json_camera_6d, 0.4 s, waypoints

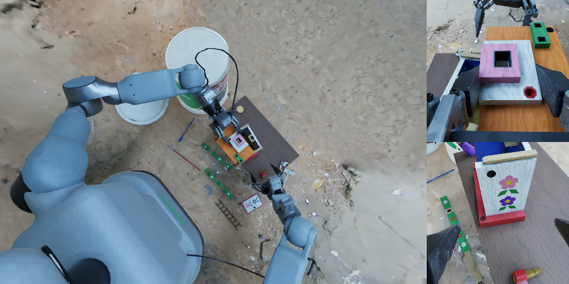R 203 114 942, -28 -63 73, 93 -37 4, 93. L 93 -5 879, 58 74 33, -77 64 -9, 52. Camera 1205, 0 -14 -99
{"right": {"position": [0.203, 0.114, 0.942], "rotation": [-0.246, -0.684, -0.687, 0.928, -0.371, 0.038], "gripper": 0.093}, "left": {"position": [0.093, -0.005, 0.879], "rotation": [0.277, 0.199, -0.940, -0.766, 0.637, -0.091], "gripper": 0.052}}

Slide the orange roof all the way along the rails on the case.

{"right": {"position": [0.200, 0.090, 0.946], "rotation": [-0.295, -0.671, -0.680, 0.891, -0.450, 0.058], "gripper": 0.092}, "left": {"position": [0.085, 0.012, 0.897], "rotation": [0.253, 0.281, -0.926, -0.843, 0.534, -0.069], "gripper": 0.011}}
